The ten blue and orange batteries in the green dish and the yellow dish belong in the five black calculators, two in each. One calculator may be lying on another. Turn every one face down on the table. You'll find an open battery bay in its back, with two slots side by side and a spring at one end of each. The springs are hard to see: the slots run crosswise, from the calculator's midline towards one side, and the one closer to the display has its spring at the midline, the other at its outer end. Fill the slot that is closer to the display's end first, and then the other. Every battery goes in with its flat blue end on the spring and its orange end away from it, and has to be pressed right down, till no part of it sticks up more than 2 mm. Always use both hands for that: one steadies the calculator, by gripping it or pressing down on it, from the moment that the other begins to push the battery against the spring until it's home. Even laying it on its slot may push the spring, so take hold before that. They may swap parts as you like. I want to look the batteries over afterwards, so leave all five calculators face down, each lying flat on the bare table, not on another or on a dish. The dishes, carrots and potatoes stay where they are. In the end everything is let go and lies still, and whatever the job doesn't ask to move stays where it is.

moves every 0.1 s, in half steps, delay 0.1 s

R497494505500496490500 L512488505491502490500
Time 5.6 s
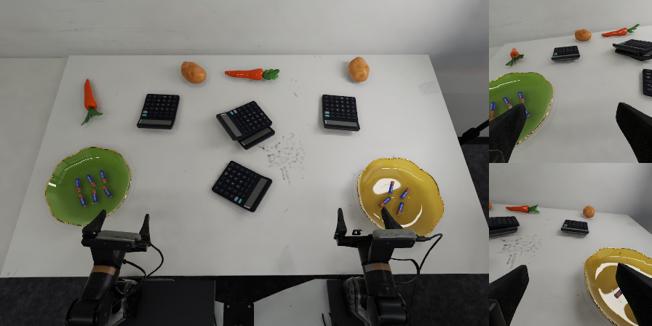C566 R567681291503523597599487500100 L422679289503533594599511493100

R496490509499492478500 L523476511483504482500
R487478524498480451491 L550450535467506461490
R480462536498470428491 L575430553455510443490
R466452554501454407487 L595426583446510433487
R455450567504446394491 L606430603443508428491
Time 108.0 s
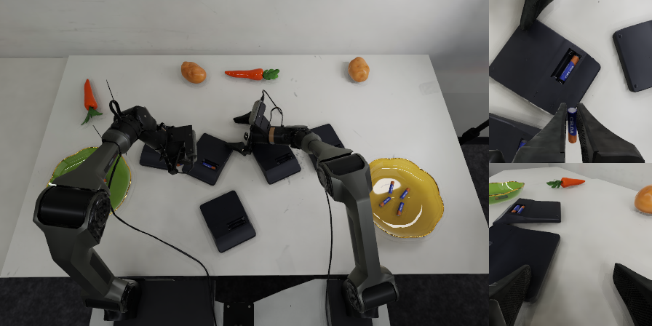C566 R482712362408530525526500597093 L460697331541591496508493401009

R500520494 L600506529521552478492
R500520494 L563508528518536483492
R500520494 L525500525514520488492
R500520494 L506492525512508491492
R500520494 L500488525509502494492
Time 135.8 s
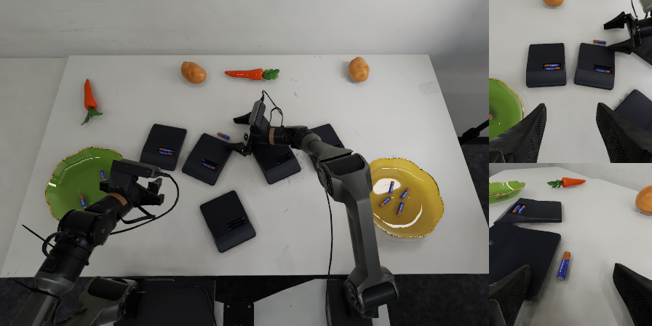C566 R482712362408530525526500597094 L437669309517572568597500475054

R501518496
R501518496
R501518496
R501518496
R501518496 L507496513498510507500
R501518496 L515492527498518515500
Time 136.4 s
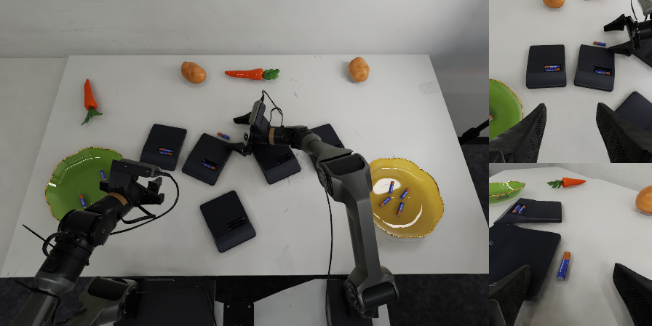C566 R482712362408530525526500597094 L437669310517571568597500475054

R501518496 L534482560496540534500
R501518496 L552476584493556545500
R501518496 L568482609492574560500
R501518496 L579496618490584566500
R501518496 L585514619490588568500
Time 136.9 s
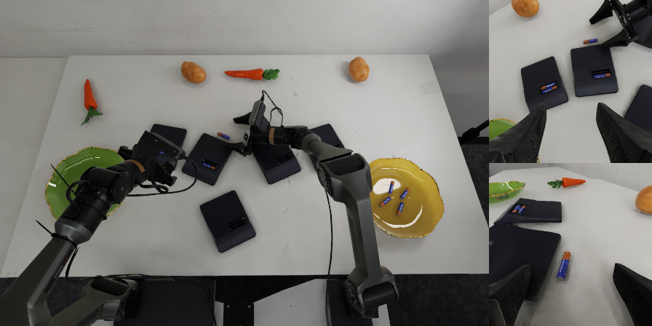C566 R482712362408530525526500597094 L449668328518580557577524441054

R501518496 L589532616490588566500
R501518496 L588554606489588565500
R501518496 L589566599488588561500
R501518496 L587582585488586559500
R501518496 L587592575487586557500
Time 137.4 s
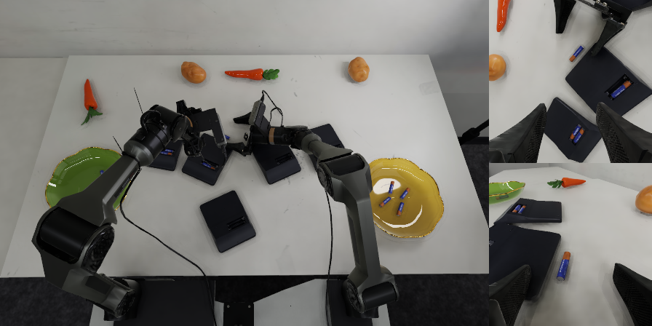C566 R482712362408530525526500597094 L467680348512590542521539410054

R501518496 L578596557488580550500
R501518496 L569594545489572546500
R501518496 L549572529490554533500
R501518496 L531548517492540525500
R501518496 L514520507495522514500
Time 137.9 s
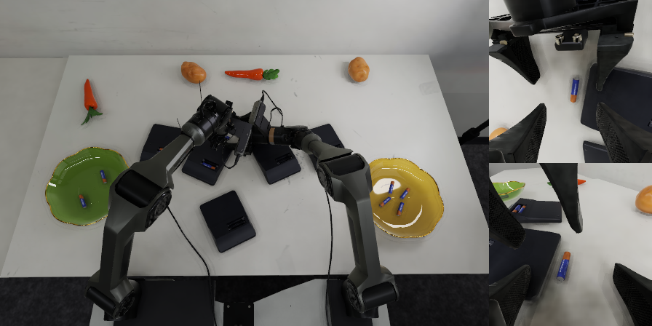C566 R482712362408530525526500597094 L482702357502595531465530411054

R501518496 L502500501498512509500
R501518496 L498490499499506504500
R501518496 L498488499
R501518496 L498490499
R501518496 L498490499
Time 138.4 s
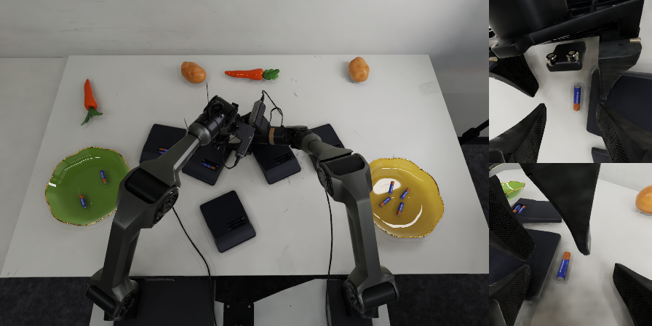C566 R482712362408530525526500597094 L484705358500595530458528414054

R501518496 L497492497
R501518496 L498494499
R501518496 L498496499
R501518496 L500496500
R501518496
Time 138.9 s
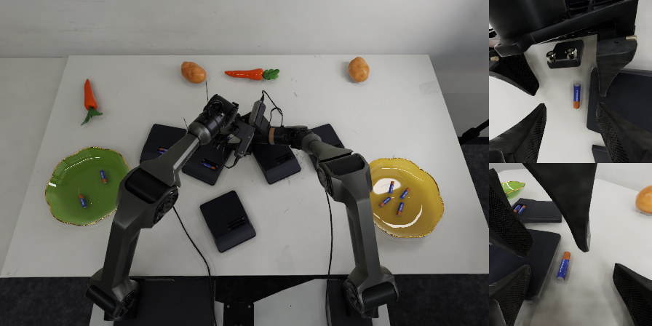C566 R482712362408530525526500597094 L483704358500595530457527414054

R501518496
R501514496 L491484496503490495500
R501510496 L484470492503482489500
R501496496 L462442479505464478500
R503480495 L445422470509448469500
R507464494 L427404454512430456500
R511446493 L417396442514420449500
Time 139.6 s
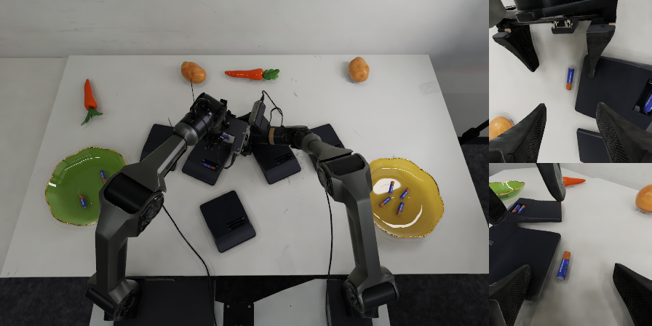C566 R483712362408531525526500597094 L477693354503594533475532409054

R514444497 L414402427513414443500
R510442500 L411412417514412439500
R507448504 L412432403513410435500
R508454506 L412444394512410433500
R506460507499504504500 L416466385512410431500
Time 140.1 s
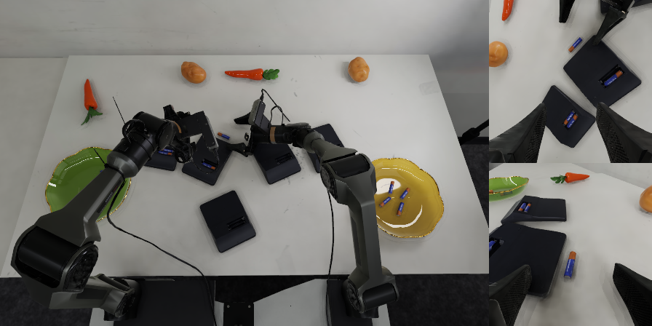C566 R484710360409535523524500597094 L458672338513588547542538417054

R506462509500504506500 L416480381513410429500
R506462509501502506500 L426500387511414429500
R504462509 L434512395512420431500
R504466507 L454516423509438446500
R501476504 L468514446508454459500
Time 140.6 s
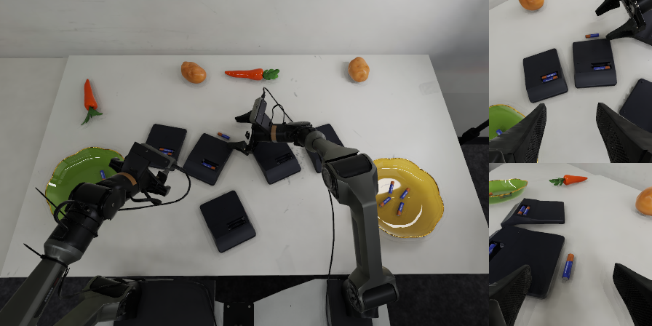C566 R484708360409535524525500597094 L440668314517576562590513459054

R498486500 L483508475506472474500
R498492499 L492504494504484484500
R498496499 L499502502504492491500
R498496500 L499500504503494495500
L499500504503496495500
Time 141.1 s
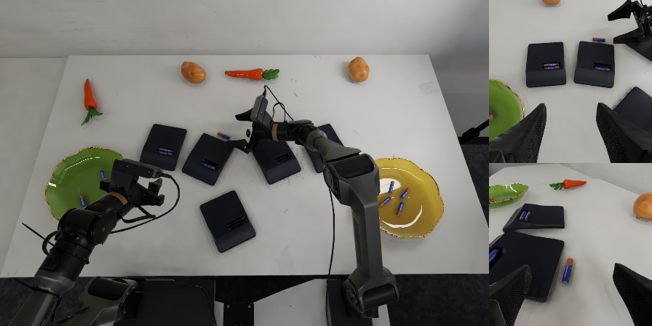C566 R484705361409533524525500597094 L437669309517573567596502473054

L499502504503496495500
hold
hold
hold
hold
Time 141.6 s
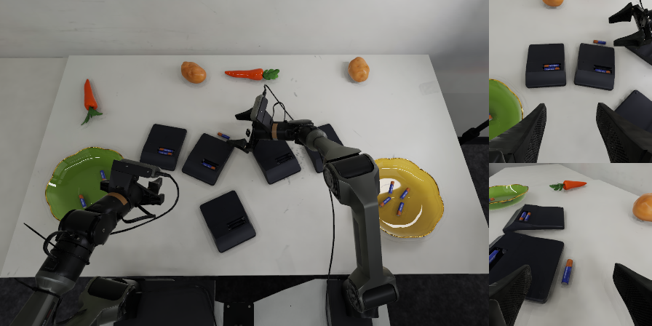C566 R484705361409533524525500597094 L437669310518571568597500475054

hold
R498508500 L507496513498508509500
R494516501 L515490527498518515500
R488532503 L534482560494538534500
R482548502 L552482586492558549500
R484556500 L570492608488574561500
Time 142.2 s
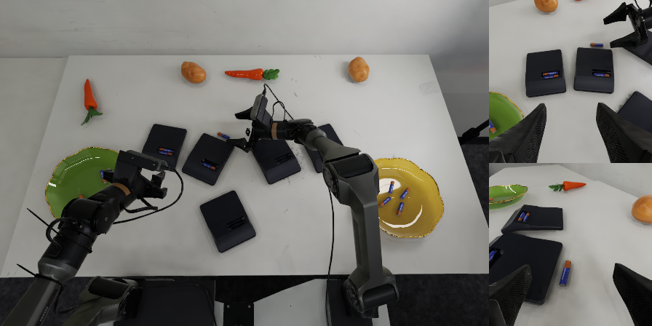C566 R484706362409533524525499597094 L440667316519573566593508465054

R487554497 L579504618488584569500
R491546496 L587522618488590569500
R495540497 L591538615488590569500
R497534497 L591562607488590567500
R499530496 L593576598487588565500
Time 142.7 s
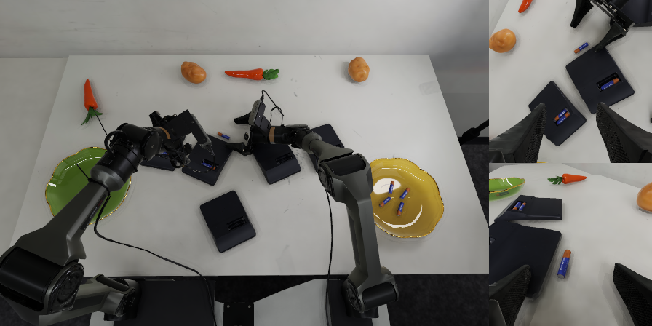C566 R483712362409532524525499597094 L459672340517586549548536420054

R499528496 L591594584486586561500
R497528495 L588604573488586559500
R497528495 L580606556486578553500
R496528493 L571602544487572549500
R499528494 L550580527491554537500
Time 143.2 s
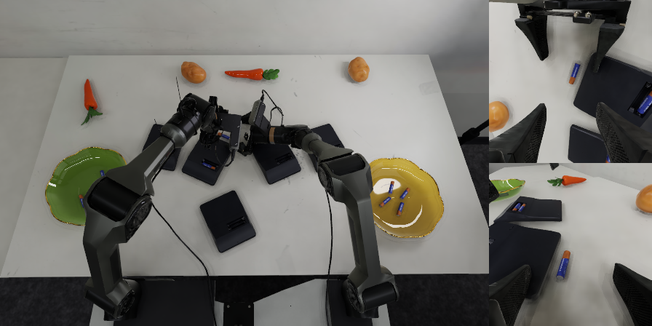C566 R483712362408531524525499597094 L479696356506594533476534409054

R500526494 L533560515493540529500
R500526494 L516530504494522518500
R501524496 L504510501497512511500
R501522496497500495500 L499502496498506507500
R501522496499500494500 L499500496497502505500
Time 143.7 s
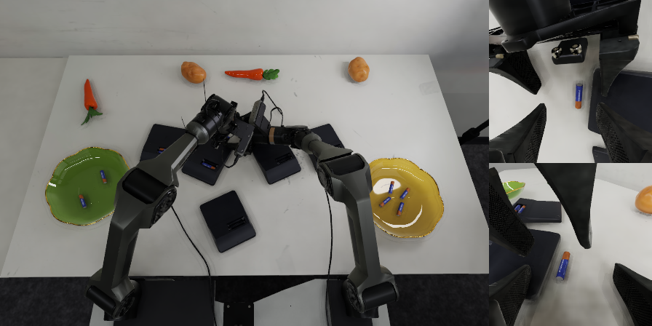C566 R483712362408530525526500597094 L483703358502595531459529414054

R500520494499500494500 L499500496
R500520494 L499500494
R500520494 L499502494
R500520494 L499502496
R500520494
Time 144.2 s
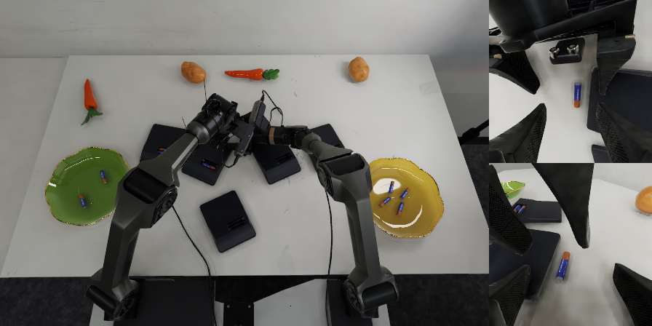C566 R482712362408530525526500597094 L483703358501596530458527414054

R500520494
R500520494
R500520494 L493486496503494495500
R500520494 L484474492504486491500
R500520494 L462444479505466480500
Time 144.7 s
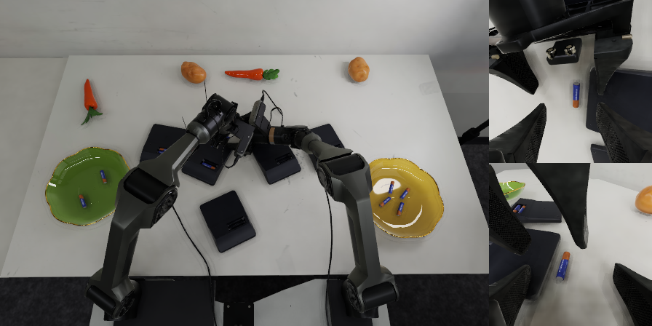C566 R482712362408530525526500597094 L483703357500596529458527413054

R500520494 L445416470510448467500
R500520494 L425396457514428455500
R500520494 L416388445514418447500
R500520494 L412396427515412443500
R500520494 L409406416514410439500
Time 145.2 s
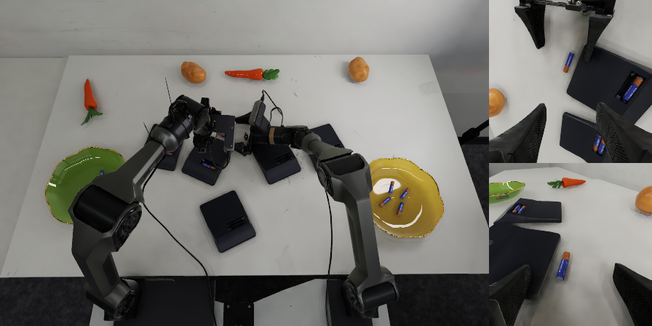C566 R482712362408530525526500597094 L470685349507593537499537407054

R500520494 L410424403513410435500
R500520494 L410438395512408433500
R500520494 L413460384514408431500
R500520494 L414476379514406426500
R500520494 L424496385513412429500
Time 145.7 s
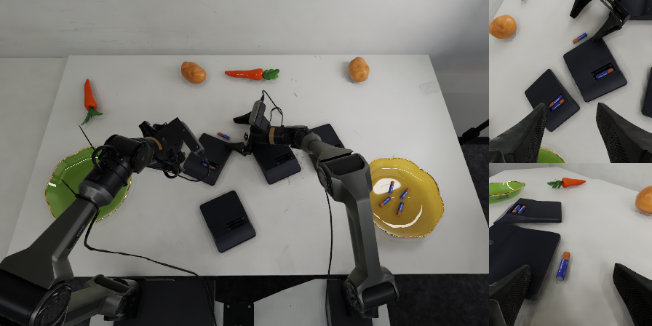C566 R482712362408530525526500597094 L451669328516584552566531431054

R500520494 L432508393514418431500
R500520494 L451512421511438446500
R500520494 L466512445510452458500
R500520494 L483504475508472473500
R500520494 L492500492506484484500
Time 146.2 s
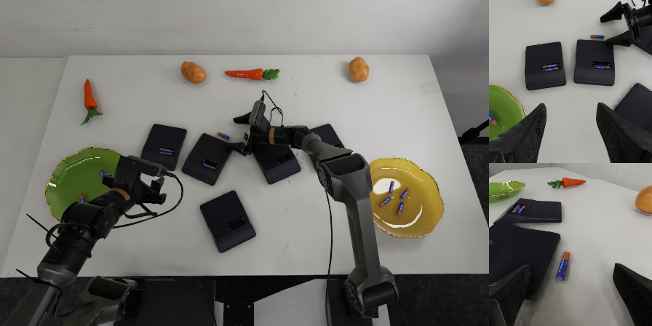C566 R482712362408530525526500597094 L438670310517574565595505470054

R500520494 L497498503504492493500
R500520494 L497498505503494495500
R500520494 L499498502503494495500
R500520494 L497498503503496495500
R500520494 L497500503
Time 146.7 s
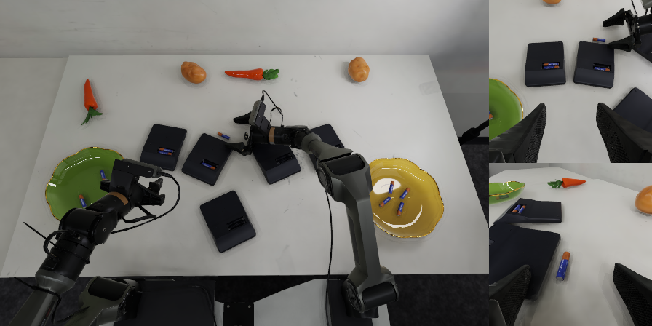C566 R482712362408530525526500597094 L437669309517573567597501474054

R500520494
R500520494
R500520494
R500520494
R500520494 L509496512500508506500
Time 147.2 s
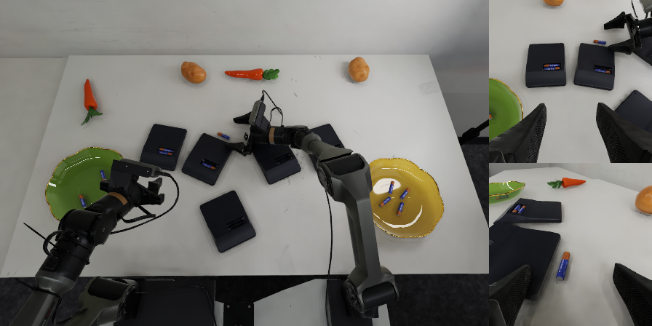C566 R482712362408530525526500597094 L437669310517572568597500475054

R500520494 L515490527498518515500
R500520494 L534484562496538532500
R500520494 L551480588493556547500
R500520494 L570490608490574560500
R500520494 L580504620488584569500
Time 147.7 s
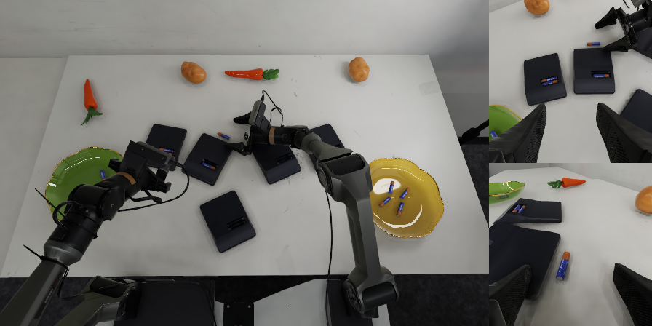C566 R482712362408530525526500597094 L443667320519576562589514456054

R500520494 L586524621489588571500
R500520494 L589540618486590569500
R500520494 L590562605487588565500
R500520494 L592576596487588563500
R500520494 L593592582488586559500
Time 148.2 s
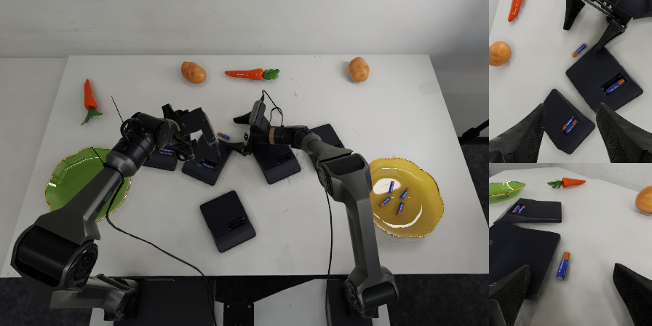C566 R482712362408530525526500597094 L463675344515588546534539414054

R500520494 L591602574488584559500
R500520494 L581606558486578553500
R500520494 L571604544487572549500
R500520494 L550580527489554538500
R500520494 L534558514493540529500
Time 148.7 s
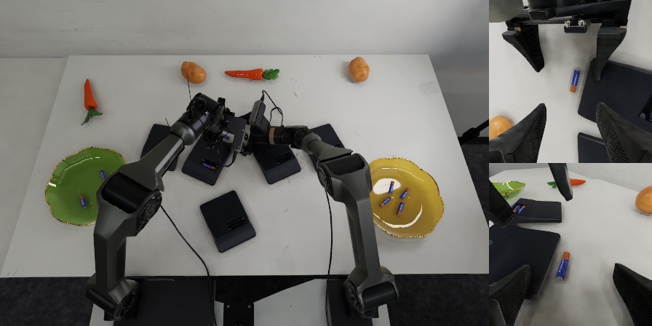C566 R482712362408530525526500597094 L480698357505594532471533410054

R500520494 L516530504496522517500
R500520494 L504512499496510509500
R500520494 L500502498497504505500
R500520494
R500520494 L497500497
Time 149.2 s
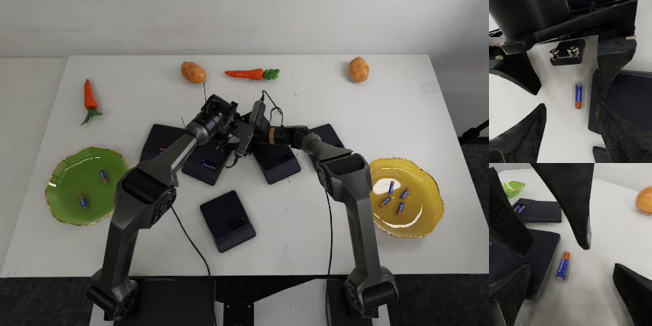C566 R482712362408530525526500597094 L484703358503595531458529414054

R500520494 L497502495
R500520494 L497502495
R500520494
R500520494
R500520494
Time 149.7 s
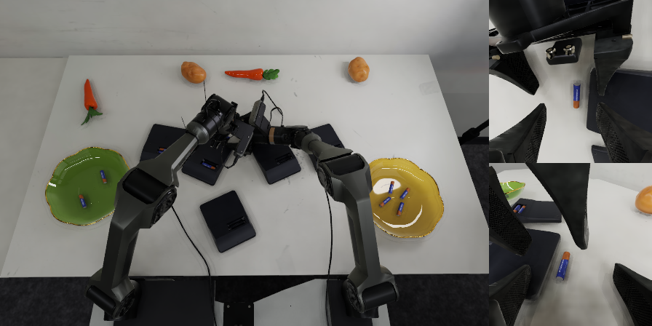C566 R482712362408530525526500597094 L483703358501596530457527414054

R500520494
R500520494
R500520494
R500520494
R499516494 L491486496501492496500
R499512494 L484474492504484491500
R500496494 L462444479505464480500
R502480493 L445418469509446469500
R507464494 L425396457512428458500
R511448493 L416388445514418449500
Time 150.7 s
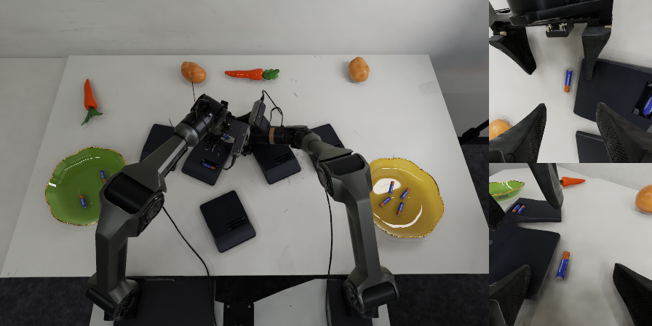C566 R483712362408531525526500597094 L477695353503595532475532409054

R511444495 L410396428515414443500
R510442498 L409406416514412439500
R509450504 L410426403515410435500
R507458504 L410438395514408433500
R508464506 L412460386513408429500
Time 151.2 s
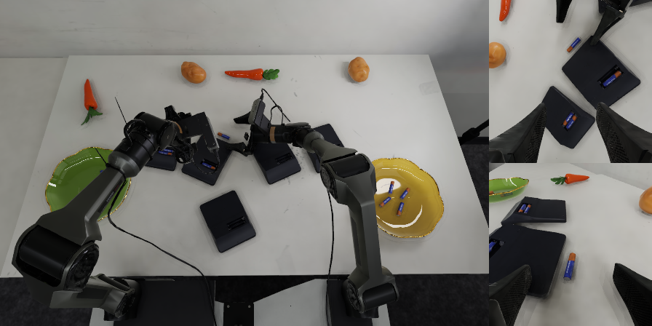C566 R483709360409535523524500597094 L459673338513588546541538417054

R506464507 L414476379513406427500
R506464509 L424494385513412429500
R506464509 L432506393512418431500
R506468507 L451510421511438446500
R503480503 L466512447510454458500
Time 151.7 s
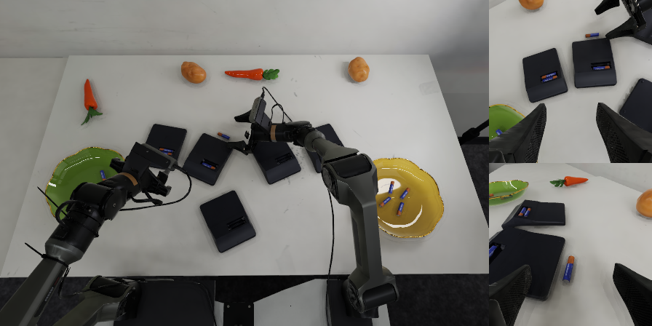C566 R484707360409534524525500597094 L440669314517577562590513459054

R502490500 L482506476508472473500
R500498498 L492500492504484484500
L498498500504492491500
L499498502504494493500
L499498502503496495500
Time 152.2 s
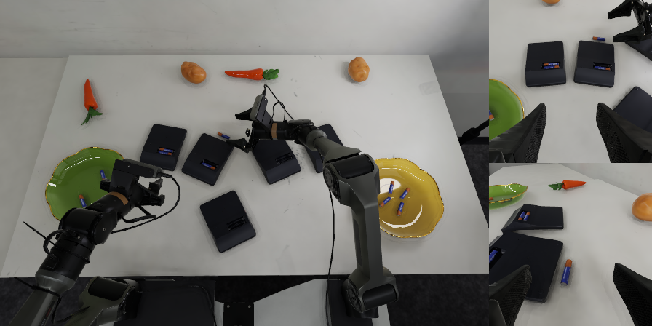C566 R484705361409534524526500597094 L437670309517573566596502473054

L499498504503496495500
L499498502503496495500
hold
hold
hold
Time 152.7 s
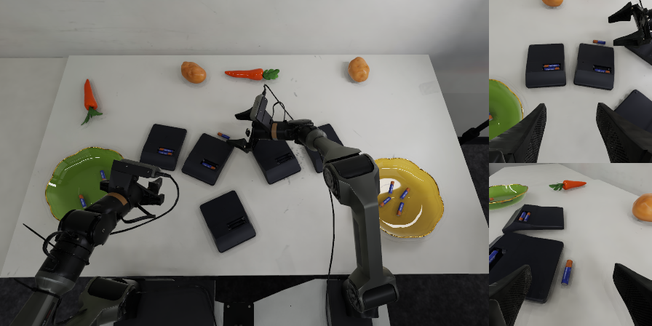C566 R484705361409533524525500597094 L437669310518571568597500475054

hold
R496508501 L508496515498508509500
R494516501 L515492527498518515500
R488532503 L534482562496540534500
R480548503 L552480586492560549500
R481550505 L570490608489576563500
R484544504 L579504618489586571500
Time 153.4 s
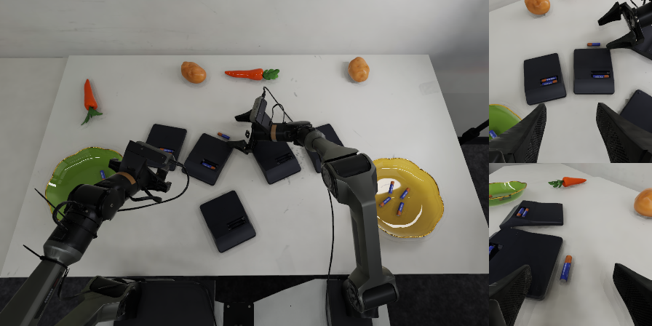C566 R484709361409534524525500597094 L443667320519576562589513456054

R490536502 L586524621489590573500
R494530501 L589540618489592571500
R494524501 L593562607488592567500
R496526501 L592576596487592565500
R498526500 L591592582488590561500
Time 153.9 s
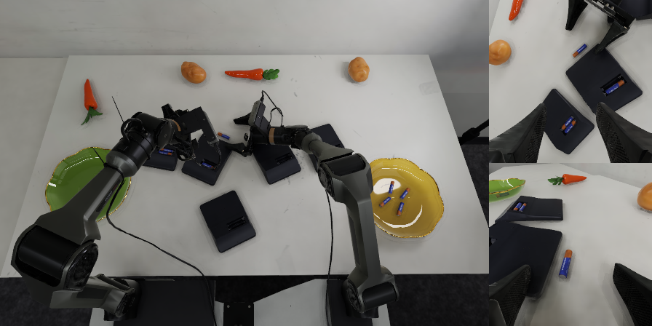C566 R483712361408532524526500597094 L465677346514589544529539412054

R498526499 L588602573488588559500
R498526499 L580606556489580554500
R498526499 L573604544488574550500
R498526499 L552580526489558540500
R498526499 L535558516493544529500
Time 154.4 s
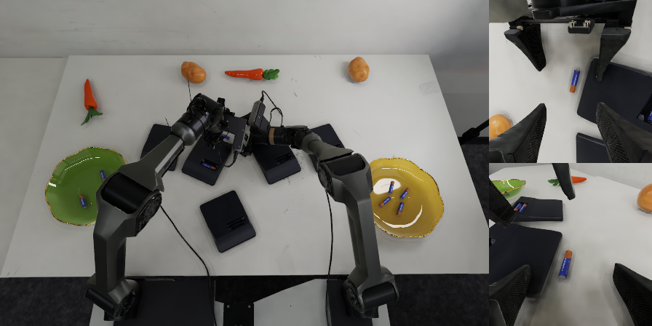C566 R483712361408531524525500597094 L480698357505594533473533409054

R498526499 L516530504494524518500
R500524498 L504512501497514511500
R500522498 L499502496498506507500
R500522498 L499500496498506507500
R501522498 L499500494498504507500
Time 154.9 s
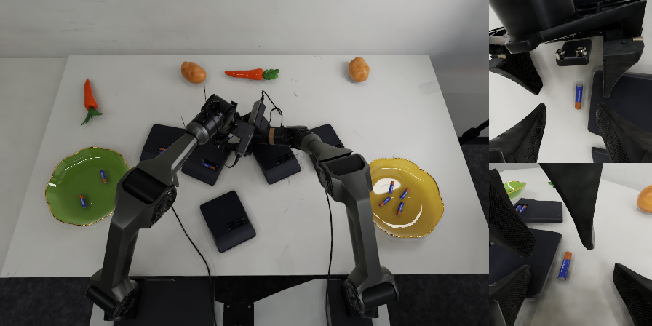C566 R482712362408530524525500597094 L484704358503595531460529413054

R501524498 L499500494498504507500
R501522496 L499500494
R499520496
R499520496
R499520496
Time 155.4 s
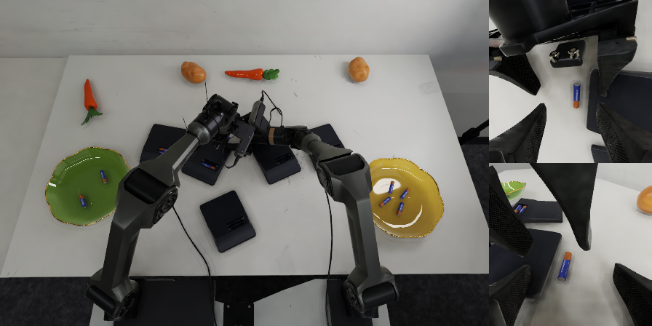C566 R482712362408530524525500597094 L483703358500596530457527414054

R501520496
R501520496 L491488496503492495500
R501520496 L484474492503484489500
R499520496 L462444479507464478500
R499520496 L448414472510448467500
R501520496 L427394456514430455500
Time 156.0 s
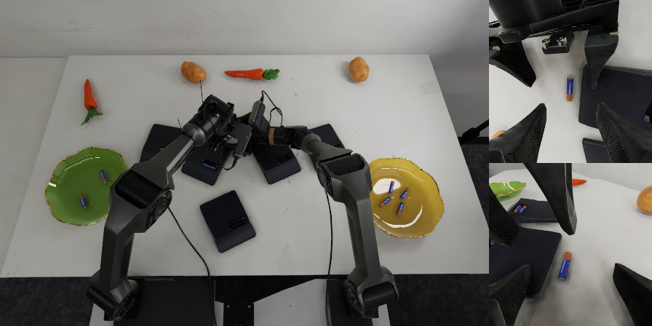C566 R482712362408530524525500597094 L480699355501595530466529411054

R501520496 L416388445514420447500
R501520496 L412396427515412443500
R499520496 L409406416514410439500
R499520496 L410424403513410435500
R501520496 L410438395512408433500
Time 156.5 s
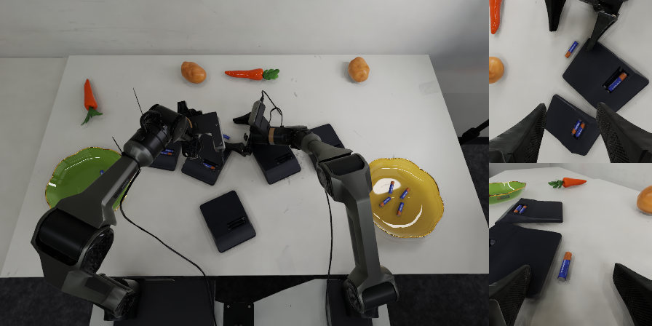C566 R482712362408530524525500597094 L462676342511590543527539412054

R501520496 L412460386513408429500
R501520496 L414476379513406427500
R501520496 L424496385513412429500
R501520496 L434506393514418431500
R501520496 L451512421511438446500
